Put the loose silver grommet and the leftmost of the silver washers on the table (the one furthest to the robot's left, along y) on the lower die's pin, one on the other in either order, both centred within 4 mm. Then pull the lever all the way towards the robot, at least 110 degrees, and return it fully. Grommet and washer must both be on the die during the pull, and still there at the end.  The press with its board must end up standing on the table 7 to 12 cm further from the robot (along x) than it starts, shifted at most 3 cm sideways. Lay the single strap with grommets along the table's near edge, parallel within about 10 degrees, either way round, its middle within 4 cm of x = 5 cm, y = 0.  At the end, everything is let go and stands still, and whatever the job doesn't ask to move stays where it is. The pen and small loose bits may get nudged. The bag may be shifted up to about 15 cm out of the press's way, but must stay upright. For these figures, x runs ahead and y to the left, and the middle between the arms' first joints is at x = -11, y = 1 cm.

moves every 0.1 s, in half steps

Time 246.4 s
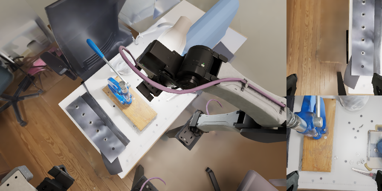C572 R503614306468590530566499575090 L427611224464588531567501574090

R494524491510502511460
R486546482520504522460
R484560473529506530477
R474544481536510541500
R464532494540516549500
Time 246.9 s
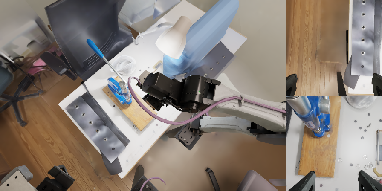C572 R503629298460584537564497577050 L427611224464588531567501574090

R458530500541518551500
R457530501540520553500
R456528503540522553500
R452528505539522555500
R450526509537522554500
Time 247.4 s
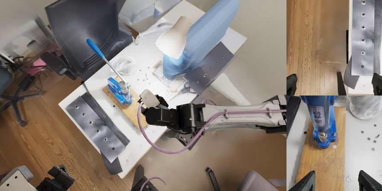C572 R499646293446565554567493574050 L427611224464588531567501574090

R457508513530520550500
R452506517528520546500
R447508517526518545500
R449520513524518541500
R460504511518514535500
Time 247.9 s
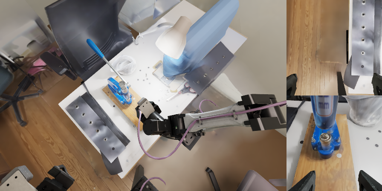C572 R492659294442548566572492569050 L427611224464588531567501574090

R460486511516512536500
R463478510514510535500
R470494510514508527500
R479500508512508522500
R481492507511508521500
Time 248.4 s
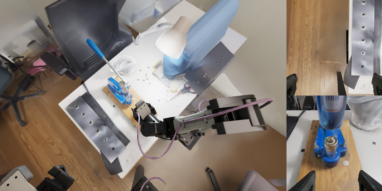C572 R487663295440537570575496566050 L427611224464588531567501574090

R482486506509508520500
R485488505508506517500
R490494505509506513500
R491498504510506511500
R493498503508506510500
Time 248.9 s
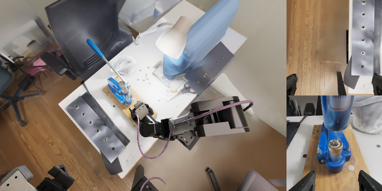C572 R484665295439532572576498565050 L427611224464588531567501574090

R496492502506504509500
R500486504505504508500
R502486504506504506500
R504490505505504503500
R504494505504504500500
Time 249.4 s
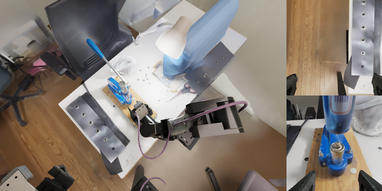C572 R484664295438529573576500565050 L427611224464588531567501574090

R503496502
hold
hold
hold
hold
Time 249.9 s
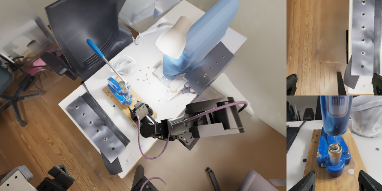C572 R484663296439528574577499564050 L427611224464588531567501574090

R485508512507510504500
R472514525515520510500
R461512537519526514487
R458492545518526523487
R462470549515522528493
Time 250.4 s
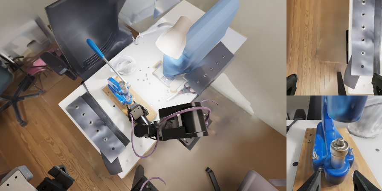C572 R479670300447520582583493555037 L427611224464588531567501574090

R469466549513518525500
R481472535508512517500
R490478520504506512500
R495486508502502508500
R497492505500500504463
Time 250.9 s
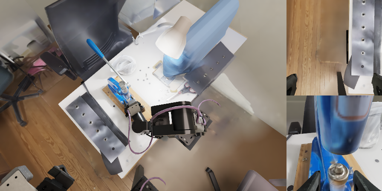C572 R476666304451512586587497550029 L427611224464588531567501574090

R497496505500500504463
R497498505501500503480
R495498504499500502479
R495498504499500502479
R486498510
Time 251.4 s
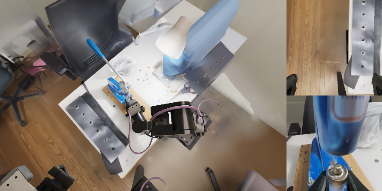C572 R476666305451512587587498549022 L427611224464588531567501574090

R479498515
R476498516
R471498517
R466498521
R462496523
R463498522
R460498522
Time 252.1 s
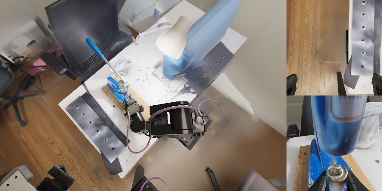C572 R475666306454511588588500547022 L427611224464588531567501574090

R460498522499494497490
R461498521500494496490
R463498517500492496490
R466498517500492496490
R467498515500492496490
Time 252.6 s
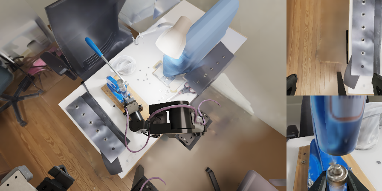C572 R474666307454511588589500546021 L427611224464588531567501574090

R468498513500492496490
R468498513500492496490
R468498513500492496490
R468498513500492496490
R468498513500492496490
R457498523500492496490
R447498533500492496490
R437498541500492496490
R431498542500490496490
R432498540500488496490
R435498537500486496490
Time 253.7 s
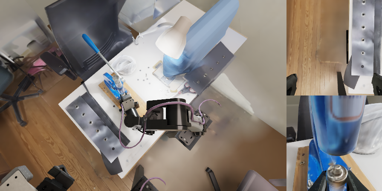C572 R469666312457511590590500543021 L427611224464588531567501574090

R433498536500484496490
R430498537499484494490
R429498534499484494490
R430498532499482494490
R434500527499480494490
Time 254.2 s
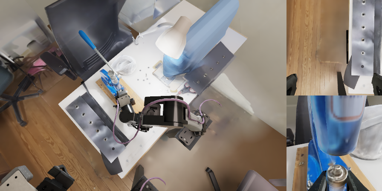C572 R464666317459511591591500541021 L427611224464588531567501574090

R442500521499480494490
R441500522499480494490
R441500522499480494490
R439500523499480494490
R440500521499478494490
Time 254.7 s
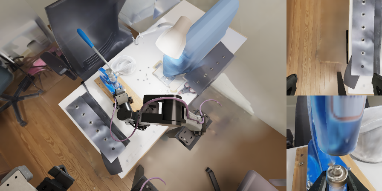C572 R462666319460511591591500540021 L427611224464588531567501574090

R440500521499478494490
R444500517499478494490
R447500514499478494490
R451500510499478494490
R451500510499478494490
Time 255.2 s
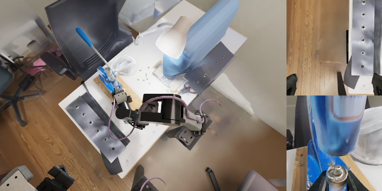C572 R461666320460511591592500540021 L427611224464588531567501574090

R500500500500500500490
hold
R500500500
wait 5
R500500500500498500520
R501500498500498500520
R507500488497492498517
R512500477493486496500
R523494460486476492500
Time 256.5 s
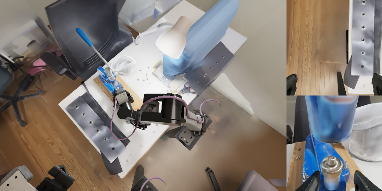C572 R463668319458514589590497543039 L427611224464588531567501574090

R526480448481468493500
R531478439476462490486
R535490437472460488486
R549508444471460479491
R563520448469462474500
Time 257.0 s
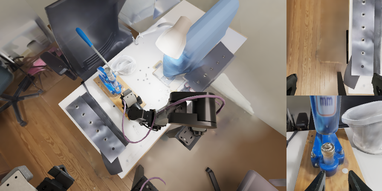C572 R471663311443526578580498560026 L427611224464588531567501574090

R575526459467466470500
R581528468468470468500
R565532475473478471500
R570540471472476469500
R578544469471474463500
